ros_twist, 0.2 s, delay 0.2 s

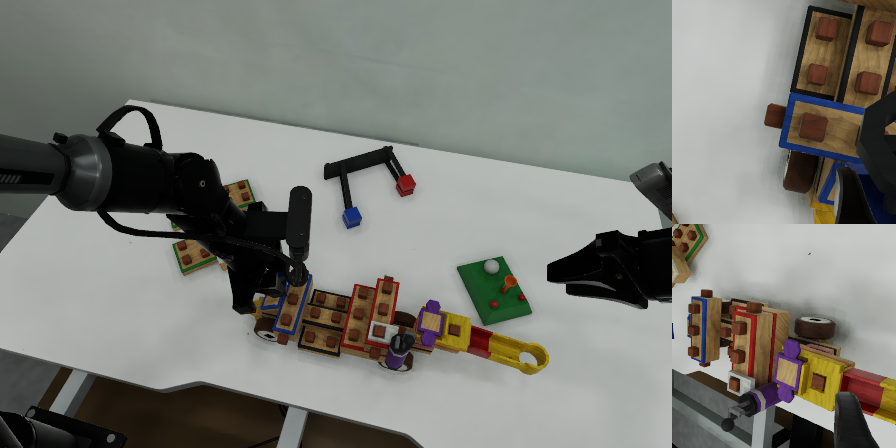R 289 -234 225, 14 63 -77, 9 -78 -62, 34. L 258 107 145, 8 -32 -94, -98 -20 -1, 27. Camera 21 -22 643, 56 12 -82, 21 -98 0

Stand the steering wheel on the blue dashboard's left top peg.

right_twist: {linear: {x: 0.001, y: -0.001, z: 0.000}, angular: {x: 0.00, y: 0.00, z: 0.00}}
right_gripper: {position: 0.034}
left_twist: {linear: {x: -0.020, y: -0.009, z: -0.031}, angular: {x: 0.00, y: 0.00, z: -0.17}}
left_gripper: {position: 0.000}
